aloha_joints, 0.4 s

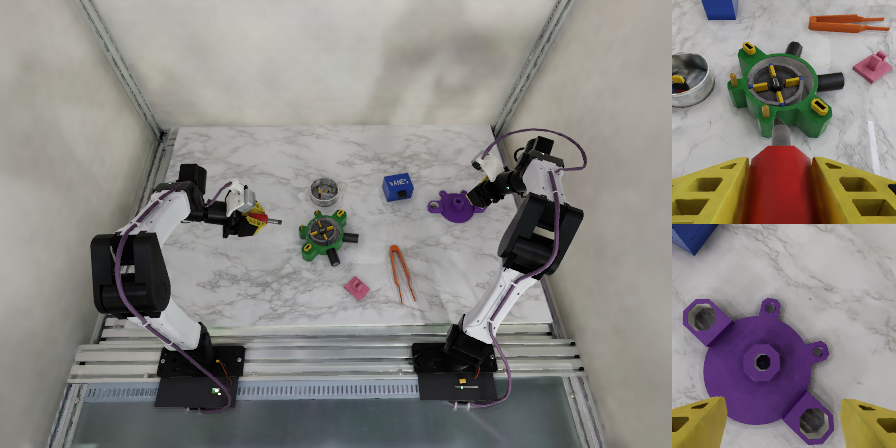R joints -24 115 92 -51 -30 -65, 435 -422 102, 43 34 -83, 68 -73 5, 59. L joints 3 94 62 -47 60 76, 312 168 149, 12 -87 -48, -99 -14 1, 30. Camera -171 -4 943, 51 -2 -86, -1 -100 1
[0.057, 1.635, 1.086, -0.828, 1.052, 1.332, 0.32, -0.423, 2.014, 1.610, -0.887, -0.521, -1.139, 0.63]

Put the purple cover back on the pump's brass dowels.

[0.057, 1.635, 1.086, -0.828, 1.052, 1.332, 0.00, -0.425, 2.060, 1.558, -0.860, -0.572, -1.180, 0.64]
